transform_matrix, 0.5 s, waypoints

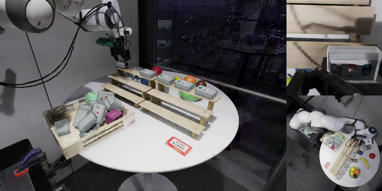R 750 280 146, 14 1 -99, -7 100 0, 77. Camera 200 -490 453, 60 64 -49, 73 -69 -1
matrix: -0.988 -0.072 0.137 0.750 -0.072 0.997 0.007 0.280 -0.137 -0.003 -0.991 0.146; gripper: 0.077

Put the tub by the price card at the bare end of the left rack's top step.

matrix: -0.988 -0.070 0.136 0.750 -0.070 0.998 0.005 0.278 -0.136 -0.005 -0.991 0.148; gripper: 0.042
